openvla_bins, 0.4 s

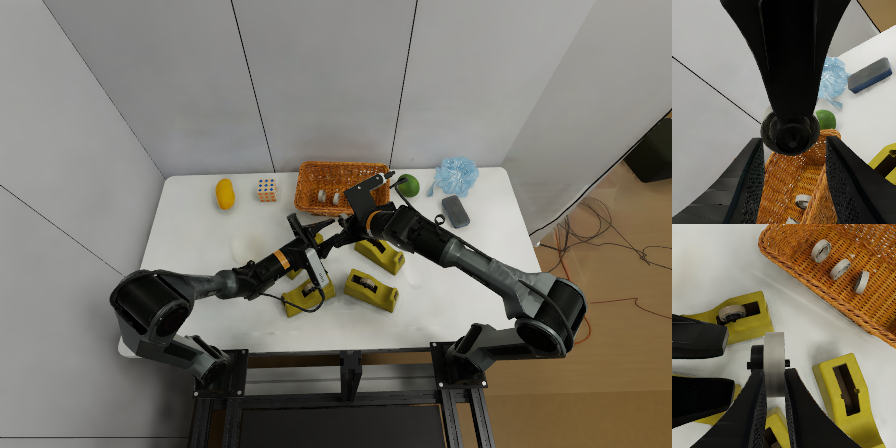R 33 -5 830, -39 -5 92, 80 -52 31, 10. L -9 14 839, 79 -51 34, 44 86 27, 34. Camera 974, -2 -52 -86

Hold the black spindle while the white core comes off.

128 128 128 128 128 128 0 131 126 130 128 128 128 87
